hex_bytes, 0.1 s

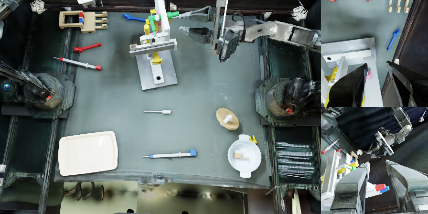R 57 570 392, -98 13 17, -4 -88 47, 26. L -209 695 563, 13 99 8, -14 -6 99, 31. Camera 972, -1 96 27, 100 1 0

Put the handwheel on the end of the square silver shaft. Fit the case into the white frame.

82B7F382D7B17D27A396686586786A7FB81680D854
